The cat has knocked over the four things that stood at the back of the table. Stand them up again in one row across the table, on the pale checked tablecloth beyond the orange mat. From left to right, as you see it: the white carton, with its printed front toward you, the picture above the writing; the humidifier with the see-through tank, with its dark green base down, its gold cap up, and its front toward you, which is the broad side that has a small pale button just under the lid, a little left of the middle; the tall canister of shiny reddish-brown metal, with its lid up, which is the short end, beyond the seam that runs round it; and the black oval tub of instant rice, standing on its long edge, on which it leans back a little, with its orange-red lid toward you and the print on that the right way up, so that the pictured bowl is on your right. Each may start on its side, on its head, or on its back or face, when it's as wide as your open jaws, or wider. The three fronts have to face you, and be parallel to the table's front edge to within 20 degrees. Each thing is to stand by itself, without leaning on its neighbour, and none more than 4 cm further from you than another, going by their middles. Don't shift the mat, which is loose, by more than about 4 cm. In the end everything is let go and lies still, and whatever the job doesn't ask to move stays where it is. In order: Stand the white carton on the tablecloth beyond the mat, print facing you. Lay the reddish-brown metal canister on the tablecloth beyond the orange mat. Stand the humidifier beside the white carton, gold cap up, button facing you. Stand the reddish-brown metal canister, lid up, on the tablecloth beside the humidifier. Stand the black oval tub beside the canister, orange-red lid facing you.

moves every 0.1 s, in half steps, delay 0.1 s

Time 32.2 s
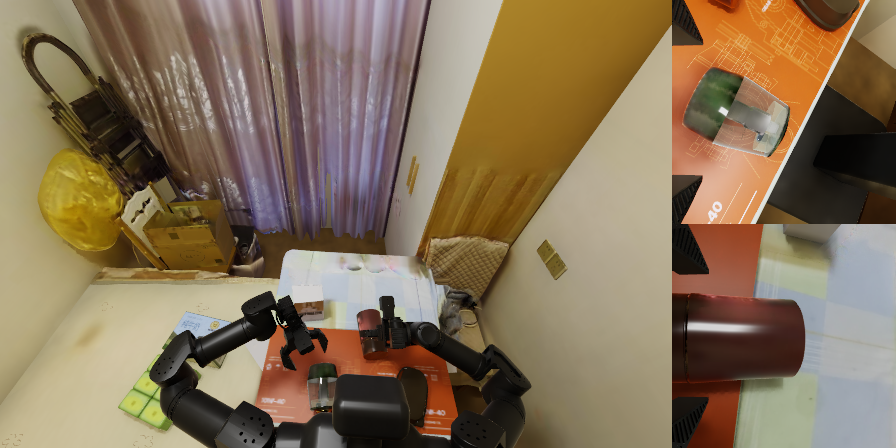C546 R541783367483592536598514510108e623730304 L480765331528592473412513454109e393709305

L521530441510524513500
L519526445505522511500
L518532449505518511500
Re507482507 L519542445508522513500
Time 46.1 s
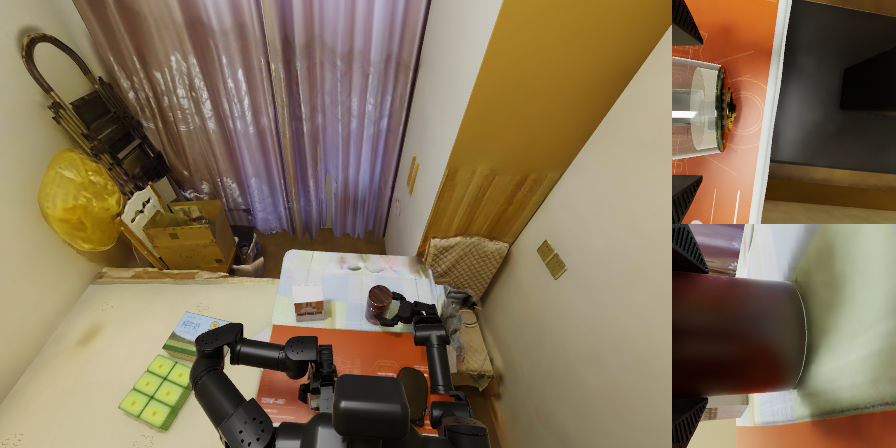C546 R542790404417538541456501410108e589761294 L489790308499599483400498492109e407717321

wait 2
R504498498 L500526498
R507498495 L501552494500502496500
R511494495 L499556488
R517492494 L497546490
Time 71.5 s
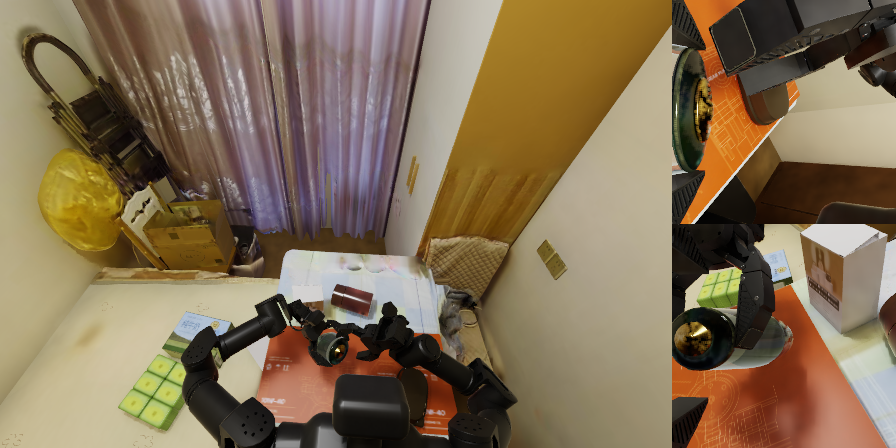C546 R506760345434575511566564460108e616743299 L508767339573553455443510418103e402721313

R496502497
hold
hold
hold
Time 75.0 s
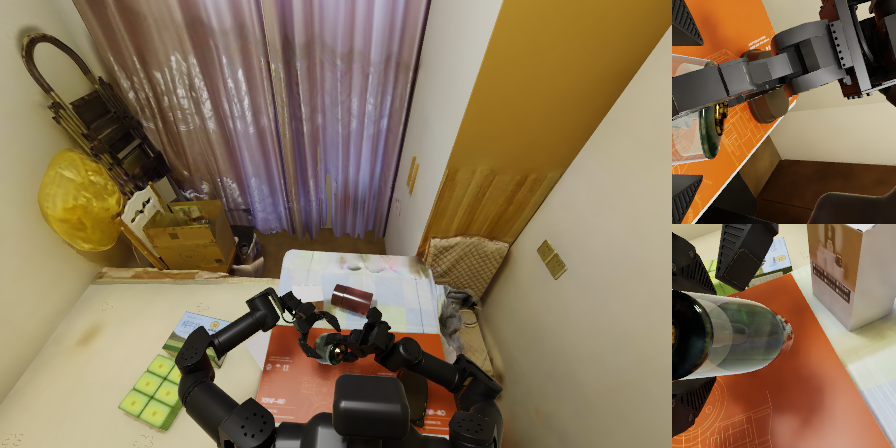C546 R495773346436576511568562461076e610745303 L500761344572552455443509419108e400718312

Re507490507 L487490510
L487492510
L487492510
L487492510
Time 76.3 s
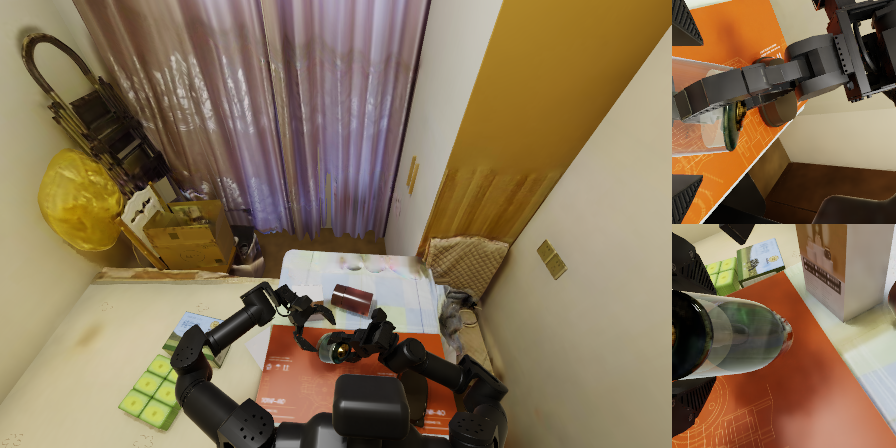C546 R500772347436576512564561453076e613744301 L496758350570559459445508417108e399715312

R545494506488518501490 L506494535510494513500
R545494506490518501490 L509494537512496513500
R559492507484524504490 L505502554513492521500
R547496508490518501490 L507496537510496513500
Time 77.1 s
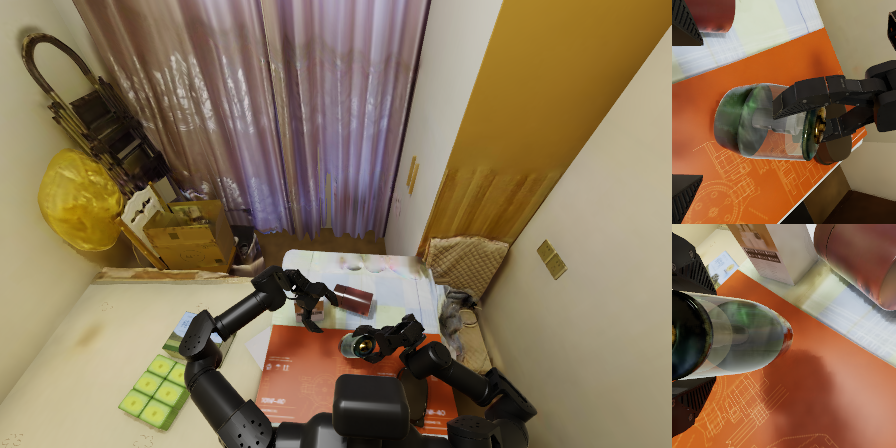C546 R521769350438576516543550425076e625741290 L498757368557579478452510413108e405708321

R559494507484526504490e512508464 L503512558513492521500
R548494512490520501490e502514471 L507502539510496513500e525500521
R543494507488518503490 L505506540508494515500e527502521
R557494507482524504490 L507512556511490521500
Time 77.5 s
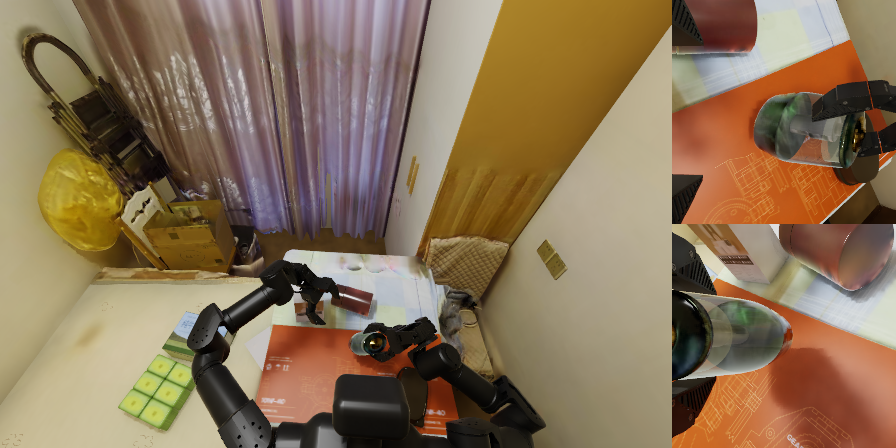C546 R531768351438577518530544416076e628741285 L498759378548587486455511412108e410707326

R550496510490518499490 L509506537508494513500
R547494508490518501490e497512478 L505508540510494513500
R559494507484524504490e497518472 L503516558513490521500
R543496509488520503490 L507510539508494515500
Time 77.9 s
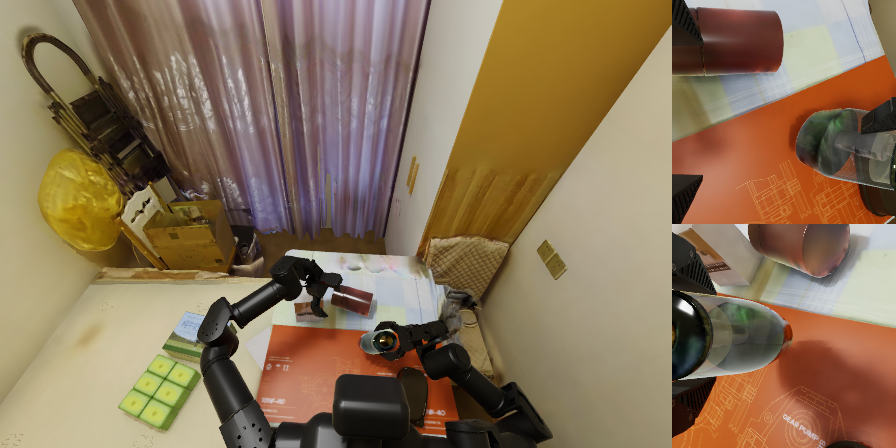C546 R541767353440578520517536408076e629741281 L499761387538592495458512410108e417705330

R547496508488520501490 L503512540508494515500
R561496506482524502490 L501520558513490521500
R547496508488518501490 L509514537510496515500
R548496510488518501490e497508490 L505518538510494515500
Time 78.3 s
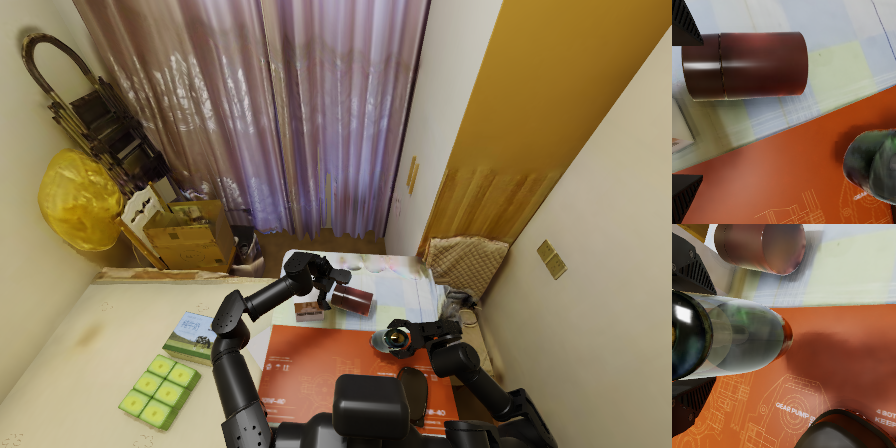C546 R551766355442578521501527404076e630741278 L500763397527596503461514409108e425703335

R562496508482524504490e499506488 L501526556513490521500
R548494512490520503490 L507520537508494515500
R547496508488518501490 L503526538508494515500
R561496506482524502490 L499538555513490521500
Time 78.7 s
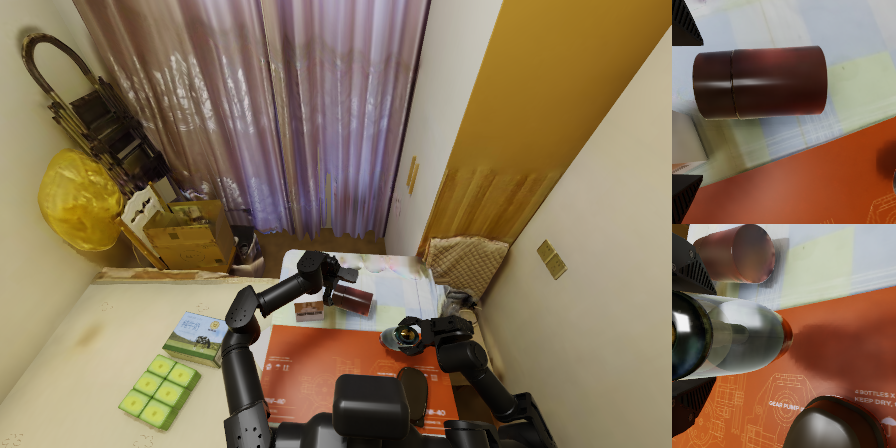C546 R561765356443579522488518402076e631741276 L501767405515598511464516408108e433702338

R550494510490520501490 L504530534508494515500
R541494507492516501490 L501532524505494511500
R541498503488514503490 L498538529507494511500
R541498507490514501490 L502542520505496511500e535524504
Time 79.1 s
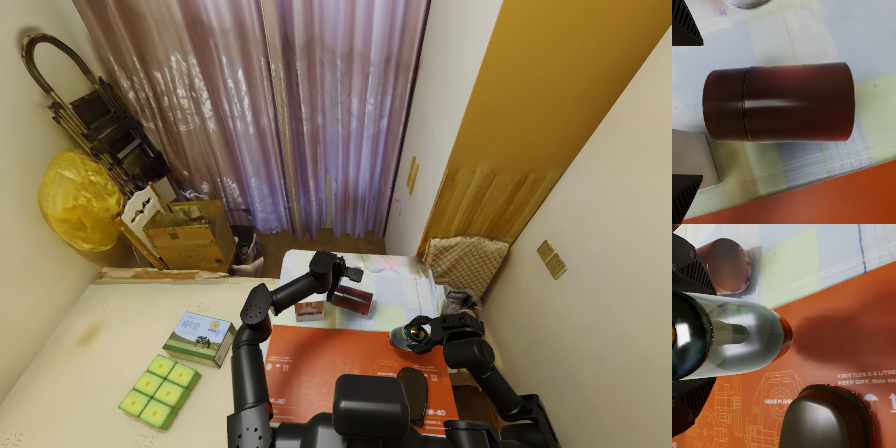C546 R570764358445580523474510404076e632739276 L501773413505598518466519408108e442703340

R533498506492514501490 L498534516505496509500
R521498503494508501490 L503524508503496506500
R518498502496506500490 L501518506
R518498502496506500490 L500520504
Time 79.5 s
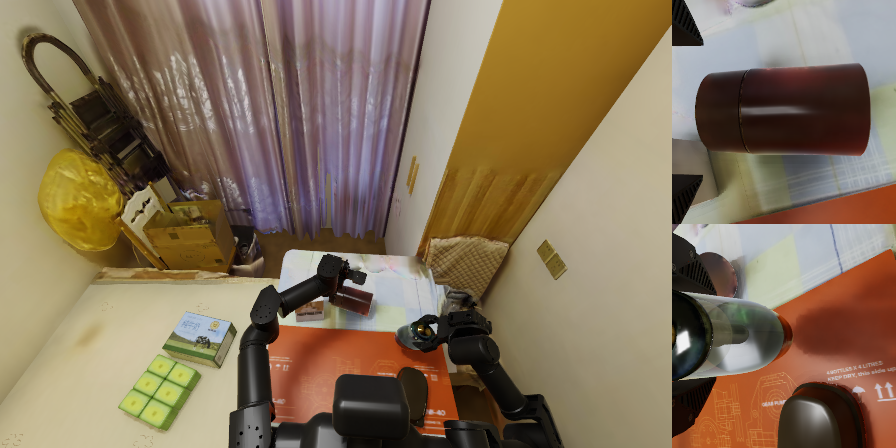C546 R576763359446581523467505406076e633738276 L502779416499598521468520407108e447706341

R518498500494506501490 L498520502502500504500
R516500500494506501490 L502520502
R514498502496506500490 L504518500500500504500
R514498502 L500518500
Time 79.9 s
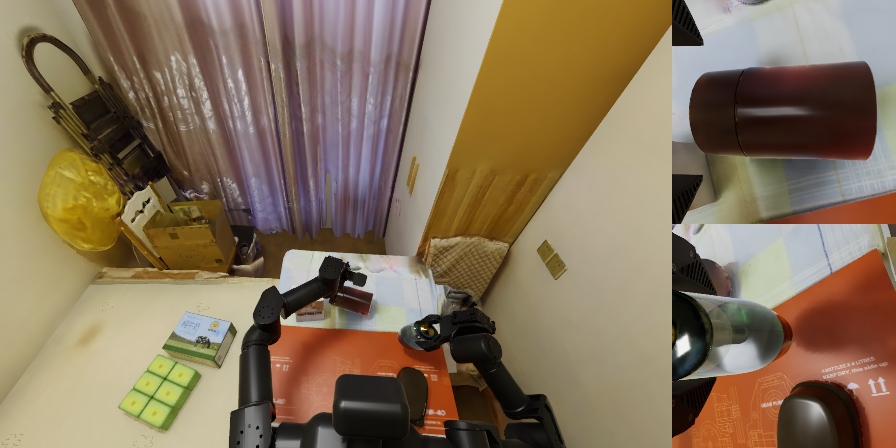C546 R579763359447581523463502407076e634737276 L502782417497597523468520408108e448708341

R514498502496504500490 L500516502502498502500
R508500499 L498512502
L502506498
L502504498
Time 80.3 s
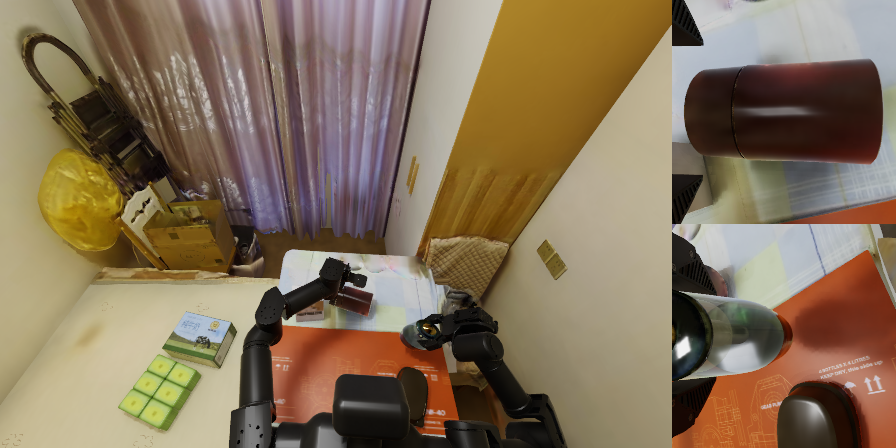C546 R581763360447582523461500408076e634736277 L501784417496597523469521407108e449709341

hold
hold
hold
hold
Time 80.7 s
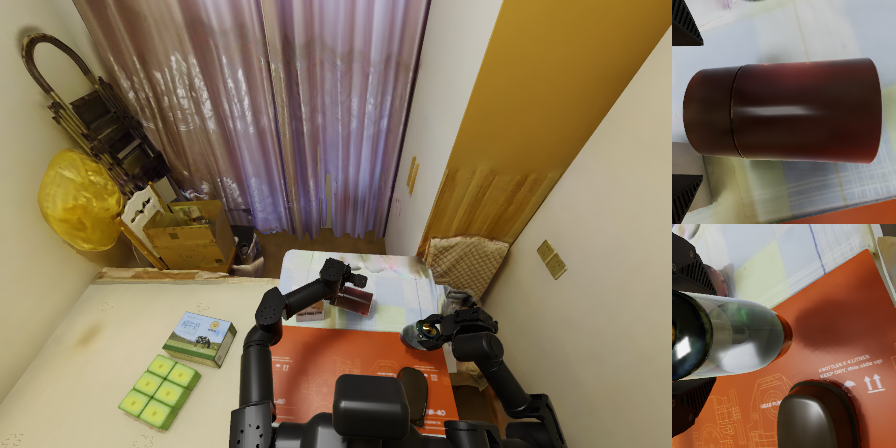C546 R581763360447582523461500408076e634736277 L502784417496597523468521407108e449709341

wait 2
L500518504
L499534508
L495544509
L495538509
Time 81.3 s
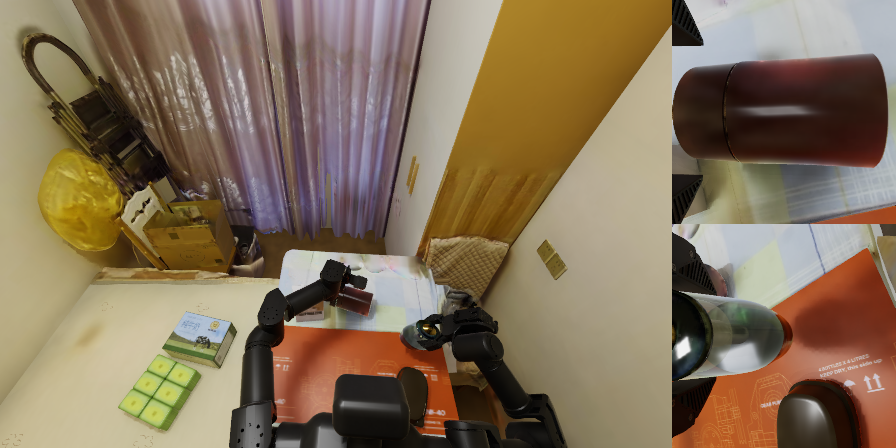C546 R581763360447582523461500408076e634736277 L502789418496597524468521408108e451711341

L495532507
L496518502
L498514502
L499514504
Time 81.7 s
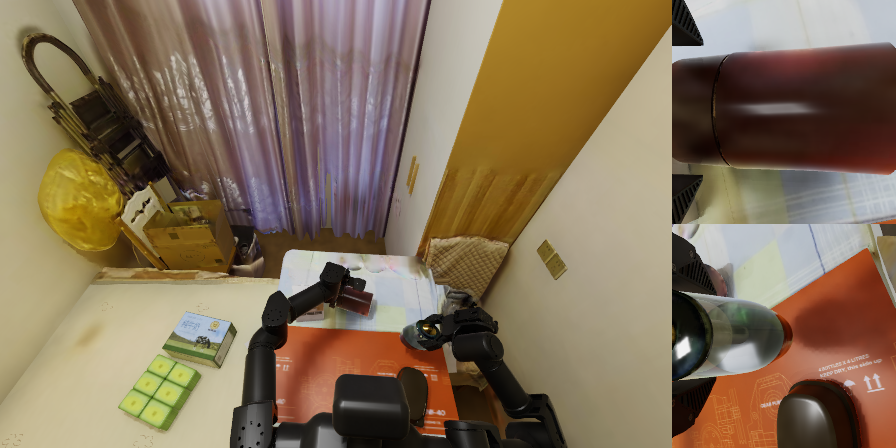C546 R581763360447582523461500408076e634736277 L501794419496597523468521407108e453713340

L499518504
L497516504
L498512502
L498512502
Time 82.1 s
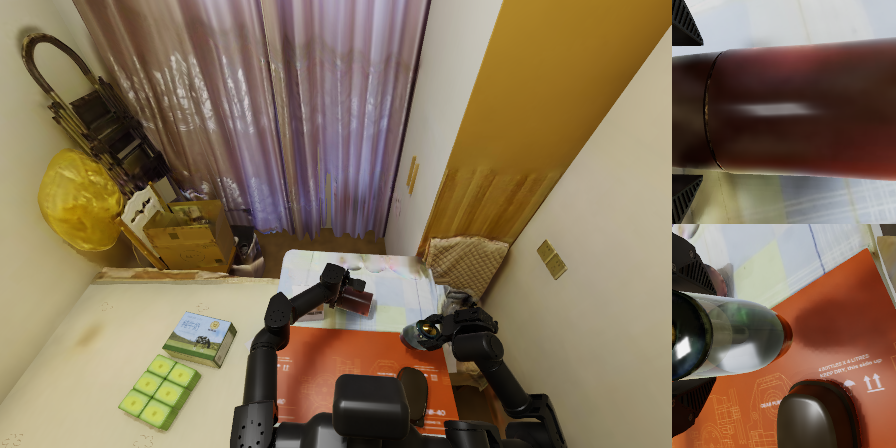C546 R581763360447582523461500408076e634736277 L501797420496597524468521408108e454715340

L500514504
L498510502
hold
hold
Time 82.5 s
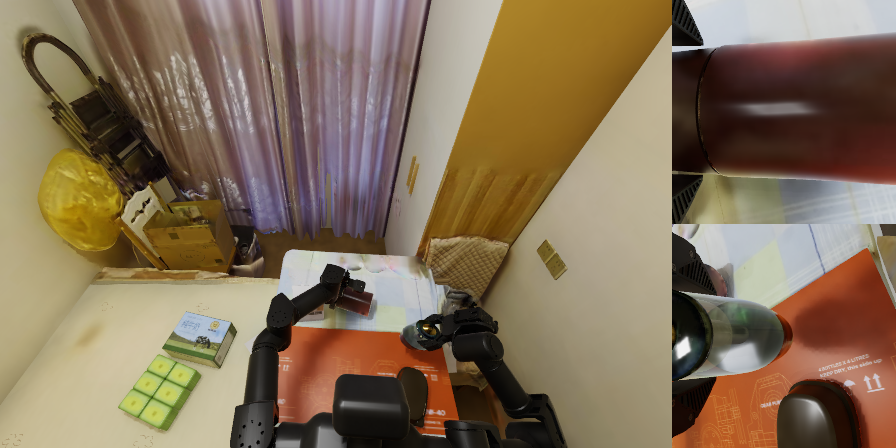C546 R581763360447582523461500408076e634736277 L501799421496597523468521407108e456716340

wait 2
L498504500
L496508502
L496512502
L498512502
L500512502
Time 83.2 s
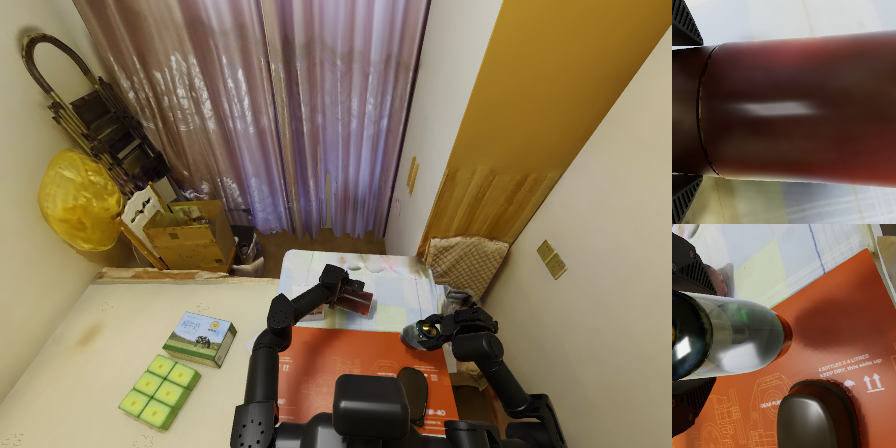C546 R581763360447582523461500408076e634736277 L500801421496597524468521407108e456716340

L500510502
L500512502
L500512502
L498516500
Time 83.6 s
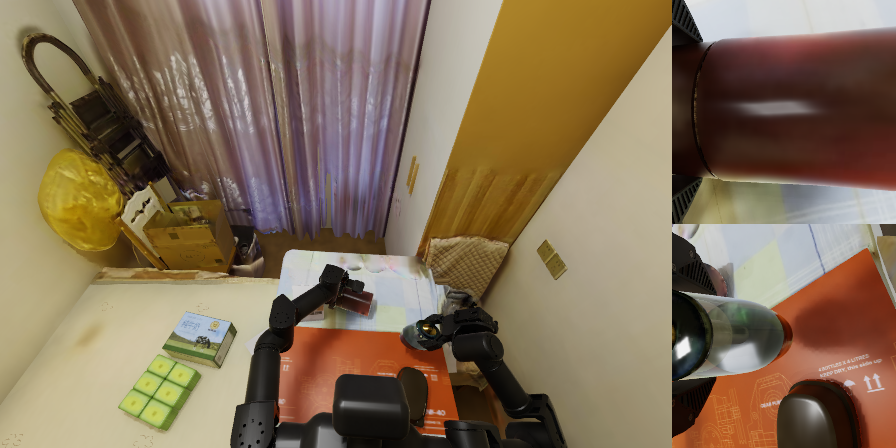C546 R581763360447582523461500408076e634736277 L500802422496597524468521408109e458717340

L498520498
L497520494
L497518492
L497518490498500502460
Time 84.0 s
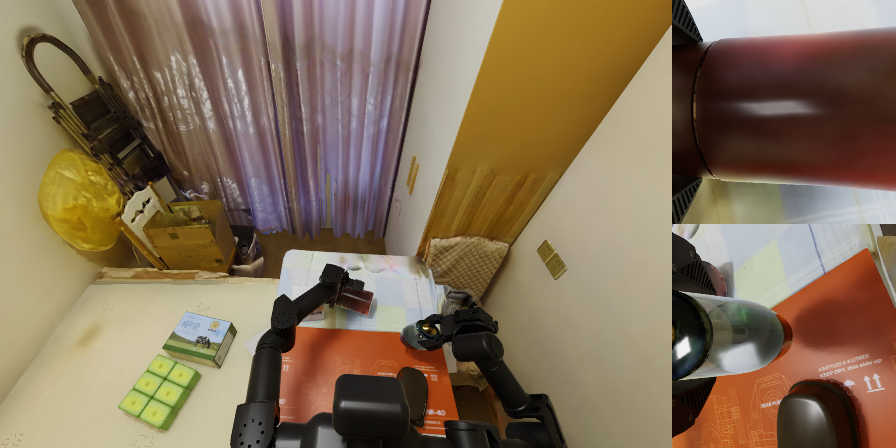C546 R581763360447582523461500408076e634736277 L500802423496597524468522408109e459717340

L497518490496500502460
L497518490496500500460
L497518490
L497518490
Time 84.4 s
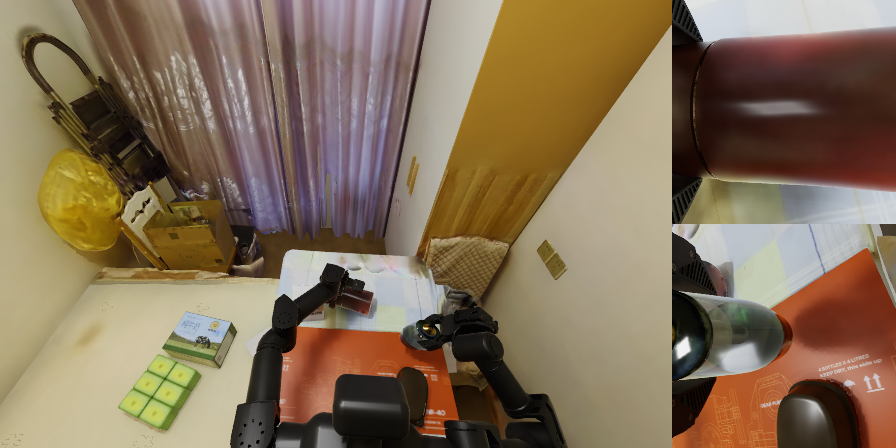C546 R581763360447582523461500408076e634736277 L500802423496597524468522408109e460717340

L497508490
L497500490
L497484490
L497468492
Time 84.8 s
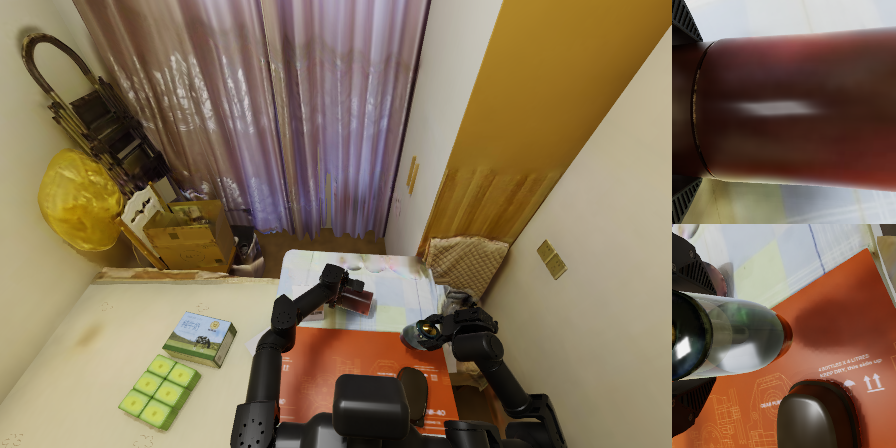C546 R581763360447582523461500408076e634736277 L500802422496597523468521408109e459717340

L500470502
L503482506
L502492504
L502494504
